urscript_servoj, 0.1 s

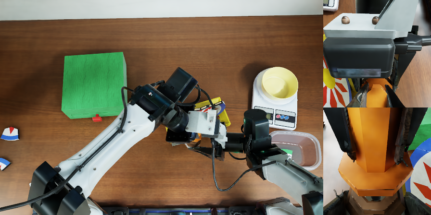R joints 12 78 19 18 -62 -37, 220 -47 117, 16 94 -31, 99 -17 -1, 47. L joints -41 94 81 -59 28 56, 221 -45 192, -11 -54 -84, -98 17 2, 18. Camera 28 40 906, 35 1 -94, -1 -100 -1
servoj([0.2010, 1.3574, 0.3274, 0.3125, -1.0821, -0.6488]) # right
rq_move(129) # right
servoj([-0.7183, 1.6354, 1.4107, -1.0282, 0.4918, 0.9722]) # left
rq_move(208) # left

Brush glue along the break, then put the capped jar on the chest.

rq_move(157) # right
servoj([-0.7147, 1.6212, 1.3509, -0.9747, 0.4898, 0.9743]) # left
rq_move(243) # left
